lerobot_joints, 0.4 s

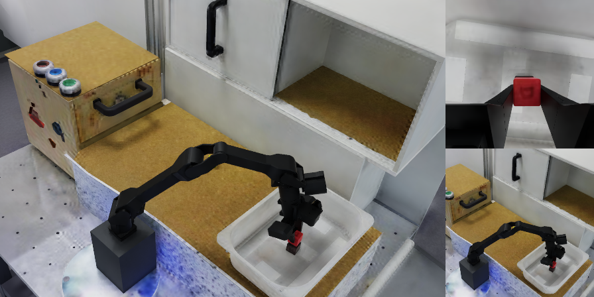R joints -49 136 121 -61 11 33, 315 -416 66, 2 -31 -95, -99 -11 2, 28. Camera -565 -838 1184, 59 48 -65, 67 -74 6
{"j1.pos": -49.3, "j2.pos": 136.1, "j3.pos": 121.5, "j4.pos": -60.8, "j5.pos": 11.1, "j6.pos": 32.9, "grip.pos": 32}

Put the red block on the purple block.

{"j1.pos": -49.3, "j2.pos": 136.6, "j3.pos": 120.1, "j4.pos": -58.9, "j5.pos": 11.1, "j6.pos": 32.8, "grip.pos": 21}
